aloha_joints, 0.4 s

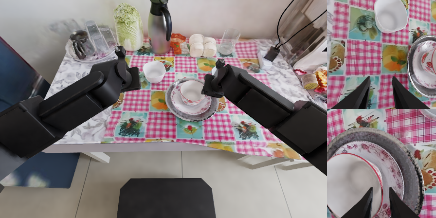R joints -34 28 51 -91 -62 -50 61, 585 -159 92, 31 21 -93, -13 -96 -26, 25. L joints 36 -30 -56 107 58 59 -58, 570 127 163, 47 -23 -85, 0 -97 26, 34. Torso joints 40. Base. Camera 218 25 591, 50 -1 -87, 0 -100 1
[0.637, -0.531, -0.986, 1.861, 1.017, 1.028, -1.013, 0.34, -0.589, 0.490, 0.890, -1.586, -1.087, -0.878, 1.061, 0.25, 0.040, 0.000, 0.000, 0.000]

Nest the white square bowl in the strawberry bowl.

[0.685, -0.446, -0.964, 1.661, 1.022, 1.000, -0.963, 0.34, -0.602, 0.528, 0.889, -1.648, -1.089, -0.902, 1.116, 0.26, 0.040, 0.000, 0.000, 0.000]
